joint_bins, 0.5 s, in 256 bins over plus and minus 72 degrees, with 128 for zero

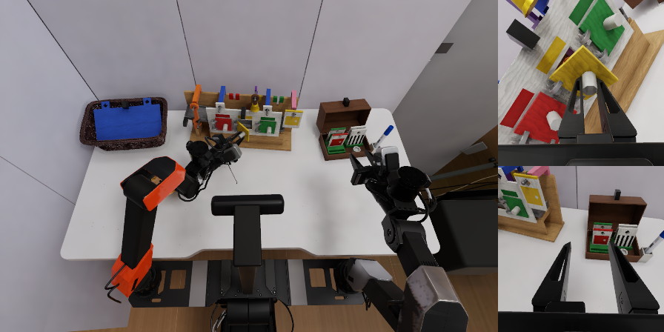R joints -6 58 -34 -10 16 -4, 279 -314 231, 95 17 -26, 18 -98 0, 41. L joints -34 121 -45 -77 -11 48, 426 22 124, 73 -68 -6, -50 -47 -72, 15. Camera -113 -1 855, 50 -1 -87, -1 -100 0

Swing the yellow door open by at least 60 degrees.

128 128 128 128 128 128 112 151 134 111 143 58 131 20
